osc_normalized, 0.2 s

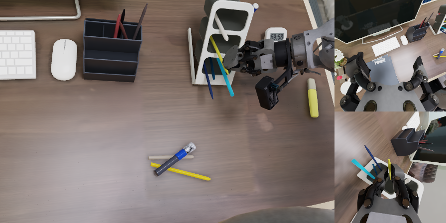R 456 -144 147, 11 79 -60, 46 49 74, 6. L 357 450 368, 77 -29 -57, -37 -93 -3, 121. Camera 155 185 802, 27 -24 -93, -12 -97 22

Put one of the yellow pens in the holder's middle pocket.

[0.026, -0.004, -0.022, 0.000, 0.000, 0.000, 1.00, 0.000, 0.000, 0.000, 0.000, 0.000, 0.000, -1.00]
